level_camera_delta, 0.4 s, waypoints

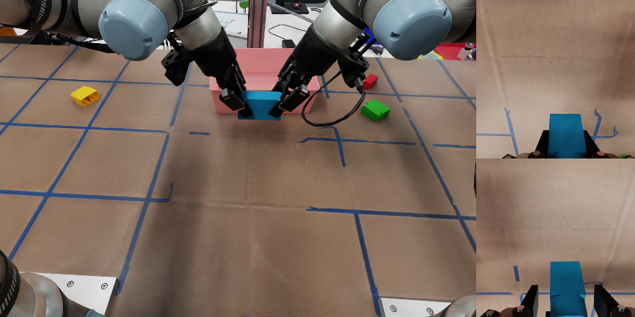R 82 390 510, -47 88 2, -5 0 -100, 54. L 24 399 513, 47 88 -2, 5 0 100, 31. Camera 588, 1 74 67, 100 -1 0

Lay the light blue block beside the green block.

R498505501500500500501 L500500500500500500469
